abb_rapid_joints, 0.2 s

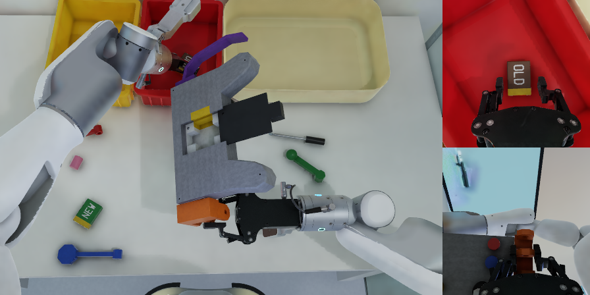R joints 59 58 -94 -101 -114 34 -44, 310 -3 195, -7 99 10, -100 -6 -7, 24. L joints -80 9 94 -37 -83 43 -5, 681 70 41, 48 -28 -83, -49 -87 0, 47. Camera 162 5 857, 37 -3 -93, 2 -100 3
T_ROB_R: MoveAbsJ [59.1,58.0,-94.0,-101.2,-114.4,33.6,-44.2], vmax, fine, tool0;
T_ROB_R: g_MoveTo 24.2;
T_ROB_L: MoveAbsJ [-80.0,8.9,94.3,-37.3,-82.8,43.3,-4.7], vmax, fine, tool0;
T_ROB_L: g_MoveTo 47.1;

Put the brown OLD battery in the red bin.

T_ROB_R: g_MoveTo 0.0;
T_ROB_L: MoveAbsJ [-84.1,12.5,91.7,-44.2,-85.4,48.0,-0.9], vmax, fine, tool0;
T_ROB_L: g_MoveTo 47.9;
